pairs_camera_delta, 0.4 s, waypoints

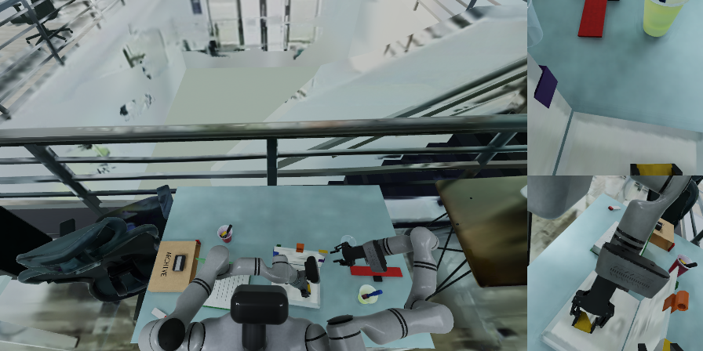R 282 315 980, -68 36 64, -27 -93 25, 30. L 190 494 1099, 42 55 72, 4 78 -62, 35. Camera 1233, -3 -62 -78

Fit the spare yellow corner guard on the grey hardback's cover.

R: position x=-19 y=+3 z=-5 rotation rx=+6.9 ry=-4.9 rz=-4.3 grip=-1 | L: position x=-47 y=-83 z=-82 rotation rx=+0.7 ry=+9.9 rz=-6.2 grip=-35
